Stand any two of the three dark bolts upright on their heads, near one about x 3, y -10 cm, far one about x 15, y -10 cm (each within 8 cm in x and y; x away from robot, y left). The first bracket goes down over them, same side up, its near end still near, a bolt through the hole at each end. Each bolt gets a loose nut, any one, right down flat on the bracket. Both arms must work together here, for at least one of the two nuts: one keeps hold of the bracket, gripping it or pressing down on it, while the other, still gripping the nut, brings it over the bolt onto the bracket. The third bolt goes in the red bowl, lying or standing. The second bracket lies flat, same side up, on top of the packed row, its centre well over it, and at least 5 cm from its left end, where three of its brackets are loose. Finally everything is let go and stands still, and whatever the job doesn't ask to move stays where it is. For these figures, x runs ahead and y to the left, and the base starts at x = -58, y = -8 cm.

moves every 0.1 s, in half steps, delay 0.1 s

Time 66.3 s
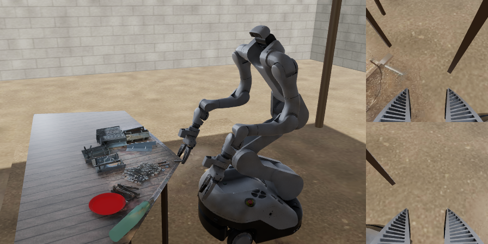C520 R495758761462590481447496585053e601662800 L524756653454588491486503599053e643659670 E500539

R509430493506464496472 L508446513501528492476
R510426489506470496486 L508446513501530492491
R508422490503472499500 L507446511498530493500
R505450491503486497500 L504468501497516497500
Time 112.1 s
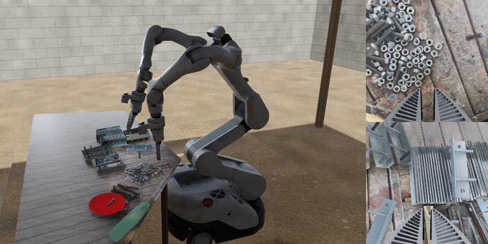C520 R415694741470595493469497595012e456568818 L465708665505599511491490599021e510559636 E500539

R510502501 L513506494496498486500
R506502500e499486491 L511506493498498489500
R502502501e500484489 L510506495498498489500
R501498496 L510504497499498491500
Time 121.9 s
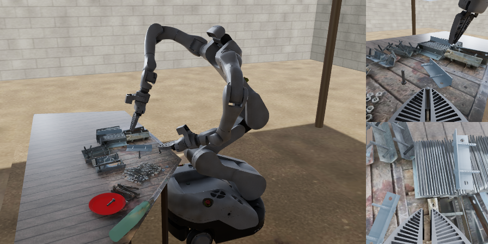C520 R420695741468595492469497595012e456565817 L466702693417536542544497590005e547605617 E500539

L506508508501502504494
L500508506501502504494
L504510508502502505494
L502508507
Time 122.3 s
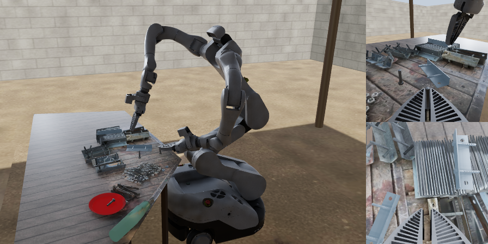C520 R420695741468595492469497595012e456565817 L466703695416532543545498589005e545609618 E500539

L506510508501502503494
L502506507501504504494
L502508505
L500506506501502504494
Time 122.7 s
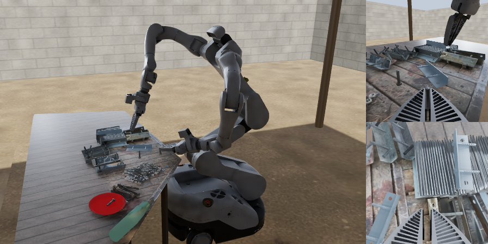C520 R420695741468595492469497595012e456565817 L466704695415530545546499589005e543613620 E500539

L500504506
L504508506501502503494
L502506507501502504494
L500506506
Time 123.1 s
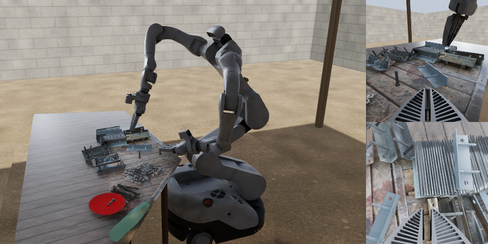C520 R420695741468595492469497595012e456565817 L466705696415527545547500588005e543616622 E500539

L502508507501502503494
L501504504502502505494
L502506505
L502506505
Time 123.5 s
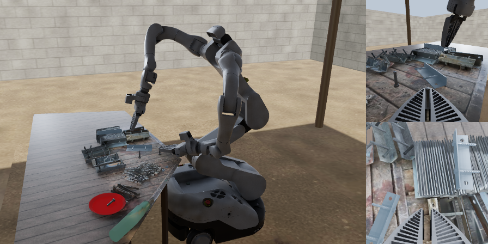C520 R420695741468595492469497595012e456565817 L466706697415524546548500588005e542619623 E500539

hold
hold
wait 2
R505504491501502503500 L500500500499500502518
R510508484501506504500 L500500500499500502518
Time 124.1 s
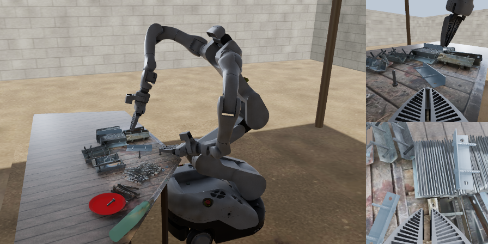C520 R420695741468594493470497595012e456565816 L466706697415524547548501588007e542619623 E500539

R511508481499506504500 L506490496499498496514
R508506488 L509478493497498490500
R506504489499502502500 L503474484496496488500
R506502489 L499470478495494490500
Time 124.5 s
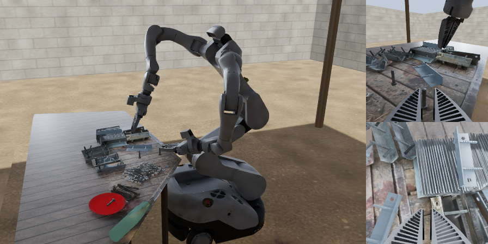C520 R422697738466594494473496596012e454567813 L469704698416528546548499588021e544615621 E500539

R506502489499504502500 L500470481497494490500
R505502491e496494482 L498476482496494492500
R507504487499502502500e495494479 L496488475495494490500
R505502487499502504500 L497500467495494483500
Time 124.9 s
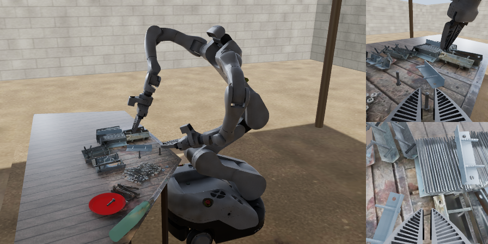C520 R423697737464593495475496597012e453567810 L470700695417535543545497589021e550604616 E500539

R507504487499504504500 L492500461494492481500
R507504487 L489496464495492485500e533450490
R509504486499504502500 L489496464495492485500e538454494
R509504486499506504500 L489498464493492483500
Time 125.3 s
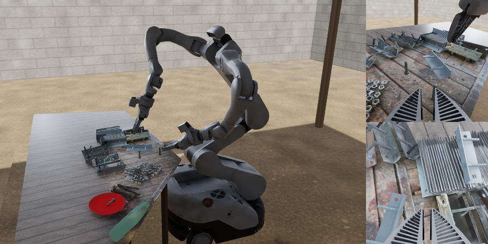C520 R424698735462592495477496597012e452568807 L471702690421548538540493591021e558595614 E500539

R510506484499506504500 L487496464493492483500
R508504488 L485492469494494487500
R508504488499502502500e496500475 L474494472493492491500
R505502491e497496480 L483500481496494494500
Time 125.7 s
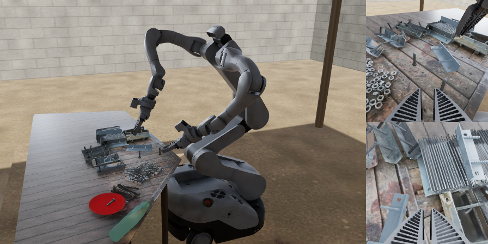C520 R425699733460592496481496598012e451570804 L470703684426559532534492594021e566588613 E500539

R502500494 L494500492
L499502496
L499502496
L499504496
L499504496
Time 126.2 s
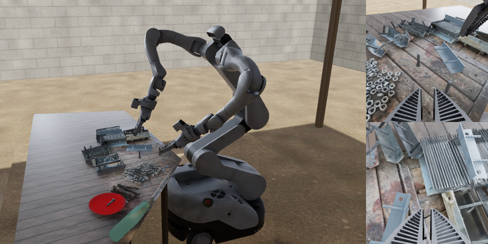C520 R426700732459591496481496598012e451570802 L469703683426560531533492594021e566587613 E500539

L503502497
hold
hold
hold
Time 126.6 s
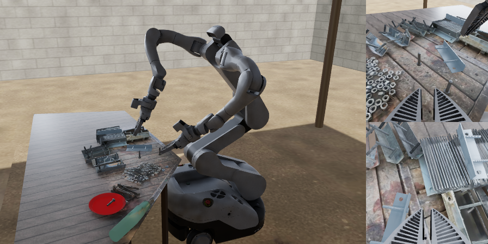C520 R426699732459591496481496598012e451570802 L469703683426560530532492594021e566587613 E500539

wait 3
L498502495e498498499
L491504484498496495500e492494499
L478506471496492492500e482486498
L469506462495490490500e470480496
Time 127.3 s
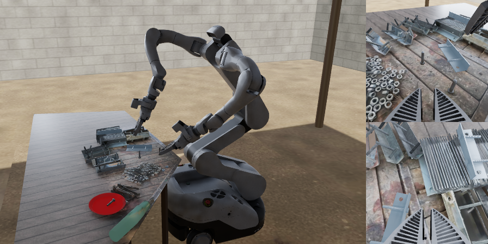C520 R426699732459591496481496598012e451570802 L467704680427562528530493595021e565586613 E500539

L472510454495488485500e463474498
L470506451493486483500e458466498
L470500451492486480500e454462499
L479498457491488478500e453456502
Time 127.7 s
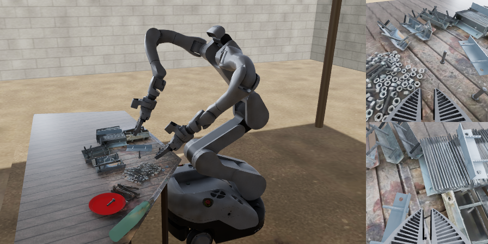C520 R426699732459591496481496598012e451570802 L461706669432571517519494598021e558581613 E500539

L485494463489488477500e451452506
L497490473490490475500e452450509
L512486483492494474500e456446512
L519480490490496473500e459442515
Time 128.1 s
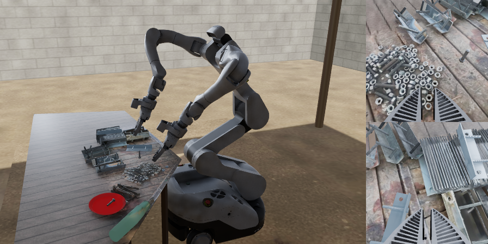C520 R426699732459591496481496598012e451570802 L459706661445583506508498600021e548571614 E500539

L521472495490498475500e462444518
L534474506492500476500e468448518
L533470507493500478500e473452518
L533472509495502479500e477456517
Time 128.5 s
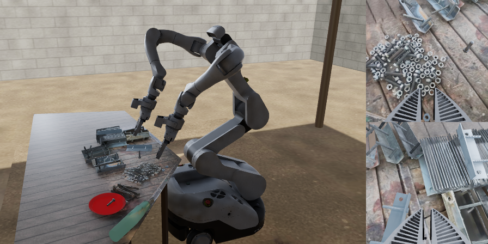C520 R426699732459591496481496598012e451570802 L465702660461592499505503600021e541561617 E500539

L531474509495502483500e481464517
L526480505494502487500e487474512
L517488506496502492500e493484508
L511496506e497494503
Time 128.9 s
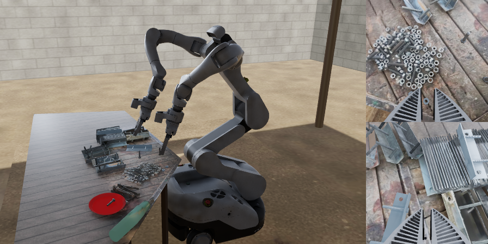C520 R426699732459591496481496598012e451570802 L470697661470595496506506600021e538555620 E500539

L507500505
L505500504
L505500504
L505500504
L505500504
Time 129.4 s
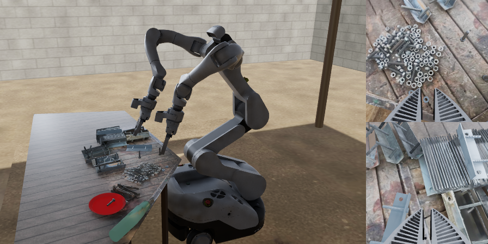C520 R426699732459591496481496598012e451570802 L470697661471596496506506600021e538554620 E500539

hold
hold
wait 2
L503508492501500496500e496500501
L505524474500498489500e481502506
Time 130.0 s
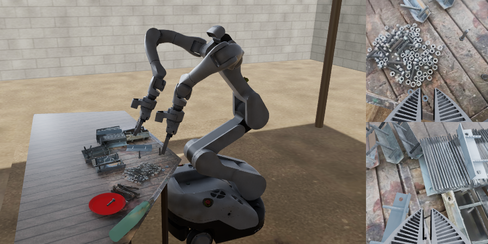C520 R426699732459591496481496598012e451570802 L471697661472596496507506600021e537554621 E500539

L508542452498496480500e464506513
L515558444500494475500e449510518
L515558446504490472500e441514524
L508550458507488473500e440518526
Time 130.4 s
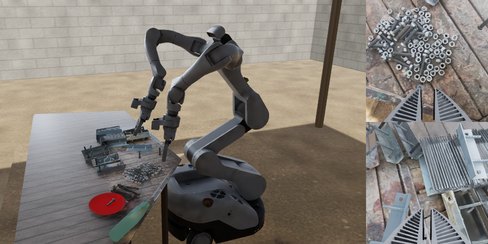C520 R426699732459591496481496598012e451570802 L472705652486599497503504600021e530555623 E500539

L503540473508490477500e445522525
L500530487508492484500e457520521
L501518496506494489500e472514513
L503508499e487508506
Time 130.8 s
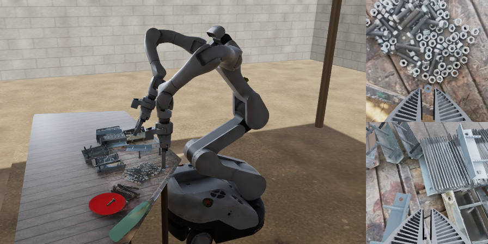C520 R426699732459591496481496598012e451570802 L472712648499600502497498600021e520558627 E500539

L503504499
hold
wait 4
R499502497499502502500e499504491
R496508488501506504500e495514471
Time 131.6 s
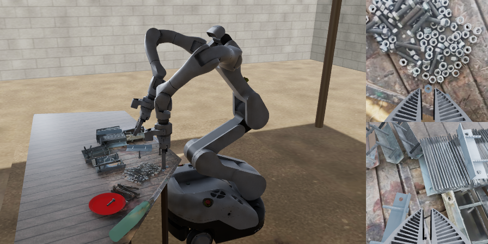C520 R426699731459591496481496598012e451570801 L472713648501600503496497600021e519559628 E500539

R500518475501510509500e493528442
R506520458500514513500e492540419
R523524453500514513500e499550406
R538526452499514510500e505554406
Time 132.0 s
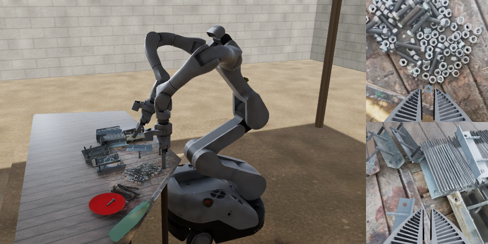C520 R426702726452588500490495599012e450575790 L472713648501600503496497600021e519559628 E500539

R547526457497514508500e511554413
R547520463497512508500e514546429
R536514477497508503500e511532455
R519508488e506514483
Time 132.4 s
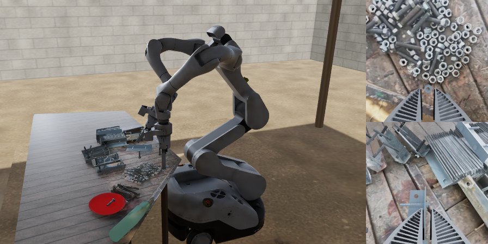C520 R433706719447585503500496600012e452584775 L472713648501600503496497600021e519559628 E500539

R505502493
R502500494
R502500494
R502500494
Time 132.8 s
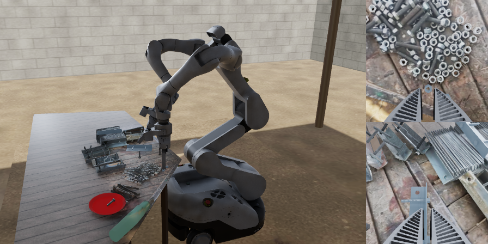C520 R434707718447585503501496600012e452585773 L472713648501600503496497600021e519559628 E500539

hold
hold
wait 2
R500504500 L500504500
R500510500 L500506500
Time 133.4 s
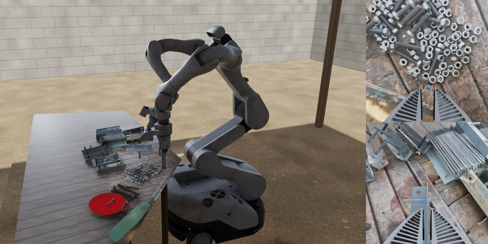C520 R435707718447585503501497600012e452586773 L472713648501600503496497600021e519559628 E500539

R500512500 L498506499
R499512502 L496506501
R499512504 L496506501
R498510506 L495504502499502502500
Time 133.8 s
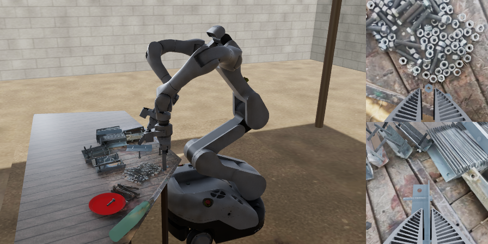C520 R435709717448585503501497600012e453587773 L473714648502600503496497600021e519560628 E500539

R498508506 L493504502
R497508503 L495504502
R495508502 L495502502
R495506502 L493502502
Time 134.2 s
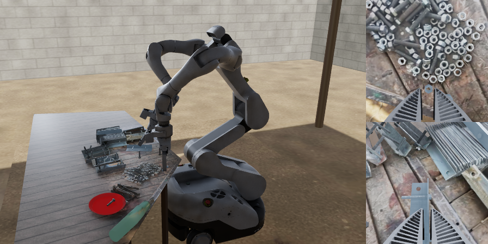C520 R435710718448585503501497600012e453588772 L473715648501600502497498600021e518560628 E500539

R497506503 L493502502
R497506501 L494502500
R497506501 L494502500
R497506503 L494502500
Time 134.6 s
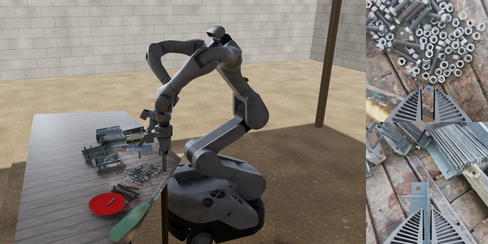C520 R435711718448585503501497600012e453589772 L473716648501600502497498600021e518561628 E500539

R497506503 L495502502
R497506503 L493502502
R497506503 L495502502
R495506502 L494502500
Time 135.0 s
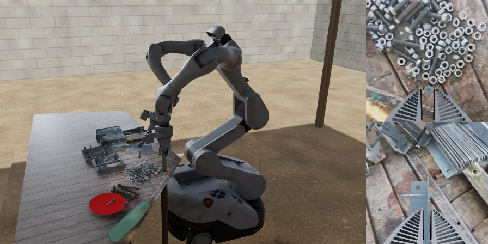C520 R435712718448585503501497600012e453590772 L473716648501600502497498600021e518561628 E500539

R495506502 L494502500
R497504503 L493502502
L495500502
L496500501
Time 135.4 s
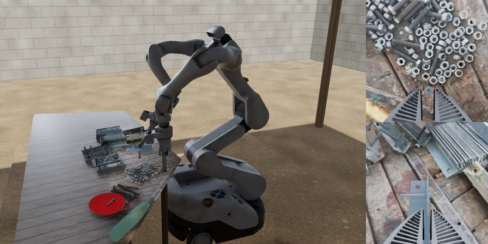C520 R435713718448585503501497600012e453591772 L473717648501600502497498600021e518561628 E500539

L496500501
L495500502
hold
hold
hold
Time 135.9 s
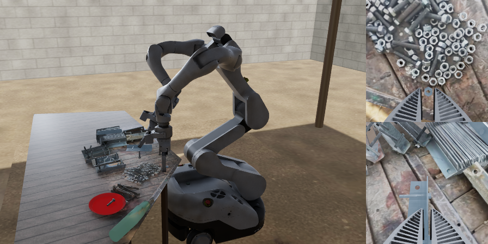C520 R435713718447585503501497600012e453591772 L473717648501600502497498600021e518561628 E500539

hold
R500500500500500500495 L500500500500502500495
R500500500500500500495 L500500500500502500495
R500500500500500500495 L500500500500500500495
R500500500500500500495 L500500500500500500495
L500500500500500500495
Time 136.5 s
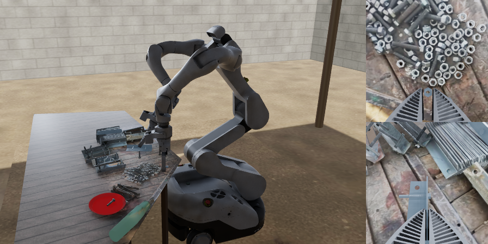C520 R435713718447585503501497600003e453591772 L472717648501600502497498600015e518561628 E500539

L500500500500500500495
L500500500500500500495
R500500500500500500507 L500500500500500500495
L500500500500500500507
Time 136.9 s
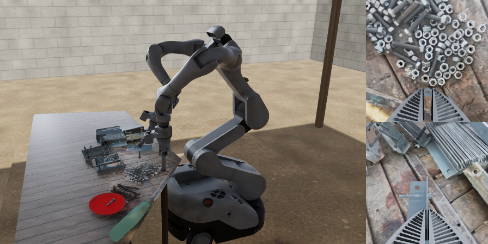C520 R435713718447585503501497600003e453591772 L472717648501600502497498600014e518561629 E500539

hold
hold
hold
R500488500500500500490 L499478502501512503490
R500478500 L499458504504524508490
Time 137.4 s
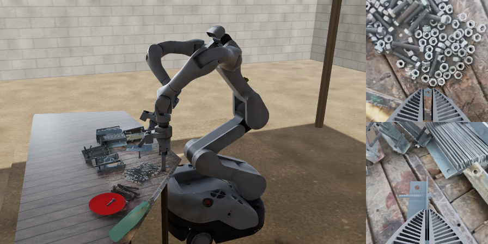C520 R435713718447585503501497600003e453590772 L472716648500600502499498600014e518561628 E500539

R498470499 L498460506505530510490
R499466497 L495470509505532510490
R498468499 L496478511505534510490
R498470499 L499482510504532512490
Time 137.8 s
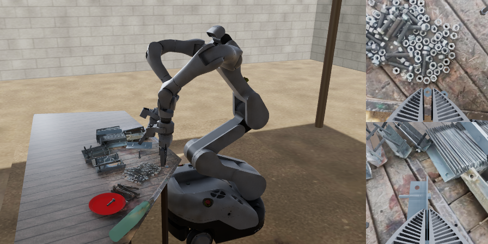C520 R435708718447585503500497600003e453587773 L472710650494600506522495597014e524556626 E500539

R500480500 L500488506504518508490
R503480499 L498488506504516506490
R503478499 L496490505504524508490
R501480498 L498490506504522508490
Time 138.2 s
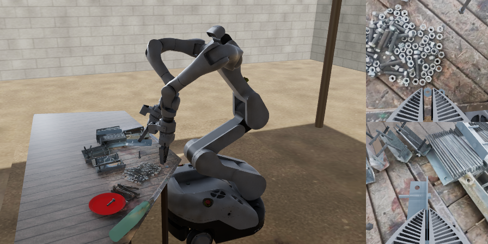C520 R435704718447585503501497600003e452583773 L472707652490599510539495592014e530555623 E500539

R500482500 L495488507504518508490
R502482501 L494488506504518508490
R502482501 L494490506504518508490
R503484499 L494492504504514508490
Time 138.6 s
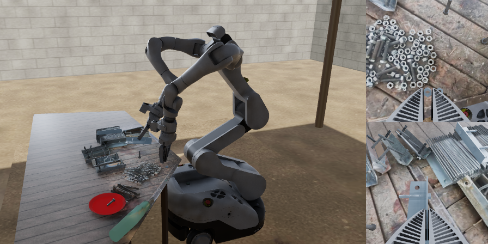C520 R434701718447585503501497600003e452581774 L472706653487598514553495585014e533554622 E500539

R503486499 L494492504504512506490
R503486499 L494490504502512505490
R502486501 L494492504502512505490e521508488
R500488500 L496492505502512505490e524512487
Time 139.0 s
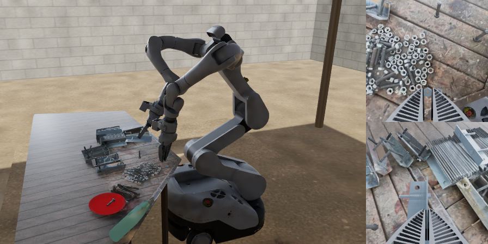C520 R435698718447585503501497600003e452579774 L472704654485597517561496579014e536554621 E500539

R501490498 L504498501501508503490
R503490499 L504498501501508503490
R503490499 L499496502501508503490
R502492501 L497496503501506503490
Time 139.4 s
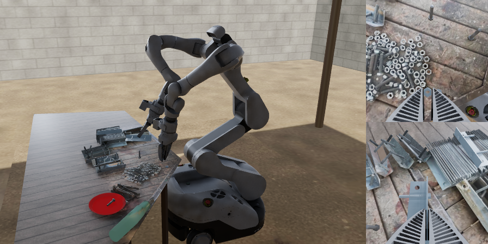C520 R434697718447585503501497600003e452578775 L472704655484597519567496575014e540556619 E500539

R502492501 L497496503501506503490e516512491
R503492499 L497496503501506503490e519514490
R503492499 L506502500502504501490
R503492499 L504500499502506501490
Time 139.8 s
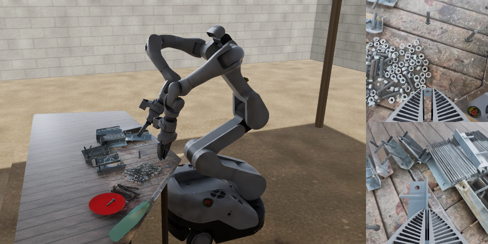C520 R434696718447585503501497600003e452577775 L471703655483596521570497571014e542557618 E500539

R504492499 L499498502501506503490
R503492499 L496496501501506504490
R502492501 L497496501501506503490
R502492501 L497494503501506503490
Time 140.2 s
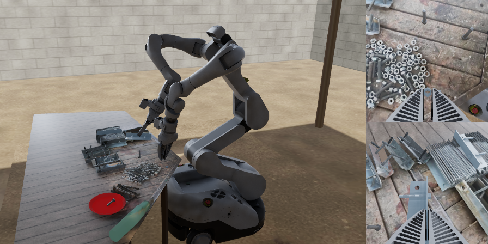C520 R434695718447585503501497600003e452576775 L472703656483596522573498568014e543557618 E500539

R503492499 L497496501501506503490
R503492499 L497496501501506503490
R503494499 L496496499e513508494
R502496501 L496496499e512508496
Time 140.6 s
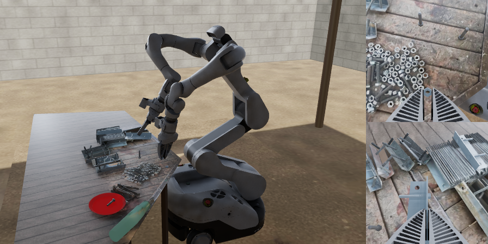C520 R434694718447585503501497600003e452576776 L472702656482596523576498565014e544557617 E500539

R502496501 L506504500
R503496499 L504502499
R503498499
hold
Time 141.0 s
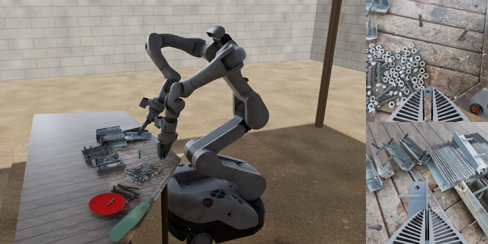C520 R435694718447585503501497600003e452575776 L472702656482596523576498565014e545558617 E500539

hold
hold
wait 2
R525512452500478500498e507500473
R588538370500434500498e523502428
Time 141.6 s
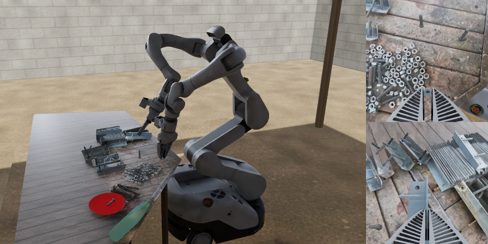C520 R436694716448585502498497600003e452575774 L472702656482596524576498565014e545558617 E500539

R613546358500424500498e529504417
R572530432502458501498e519504452
R520510486502488501498
R502504501
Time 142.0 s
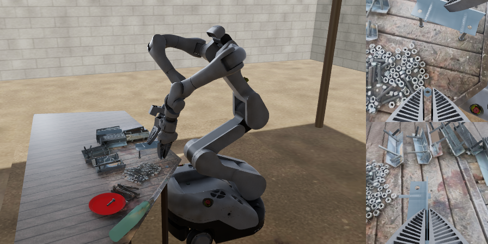C520 R450700697450585483463497593003e456575764 L472702656482596524576498565014e545558617 E500539

hold
hold
hold
R499504497
R498506499
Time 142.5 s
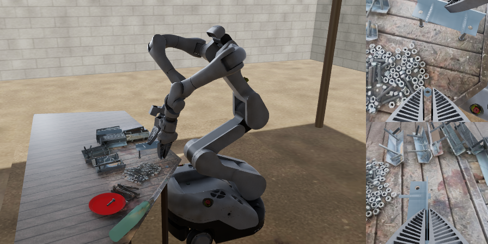C520 R450700697450585483463497593003e456575764 L472702656482596524576498565014e545558617 E500539

R500506500499500502498
R500506500
R500504500
R500504500
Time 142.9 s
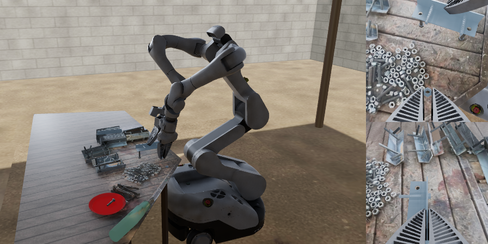C520 R450701697450585483463497593003e456576763 L472702656482596524576498565014e545558617 E500539

R498504499
R498504499
R498504499
R498504499
